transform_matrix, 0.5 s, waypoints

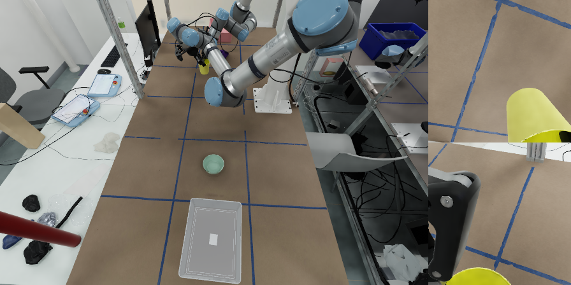R 509 -93 258, 44 25 -86, 33 -94 -10, 7. L 495 -19 285, -45 -25 -86, 33 -94 10, 26. Camera 375 1119 1004, 3 -58 -82, -100 -4 0
right matrix: 0.832 0.333 0.444 0.509 0.240 -0.937 0.253 -0.093 0.500 -0.104 -0.860 0.258; gripper: 0.007
left matrix: 0.831 0.334 -0.445 0.495 0.242 -0.937 -0.253 -0.019 -0.501 0.103 -0.859 0.285; gripper: 0.026

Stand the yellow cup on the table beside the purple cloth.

right gripper: 0.000
left matrix: 0.834 0.333 -0.441 0.511 0.239 -0.937 -0.255 -0.011 -0.498 0.107 -0.861 0.317
